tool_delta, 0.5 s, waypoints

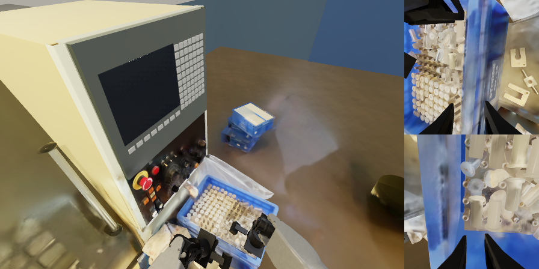R 172 884 315, -15 99 3, 48 5 88, 18. L 26 805 296, 48 81 33, -37 53 -76, 31. Base. Camera 1049, -2 65 76, 100 3 0

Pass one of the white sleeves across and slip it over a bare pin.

R499505500499500500501 L495495513501510534501 B500500500
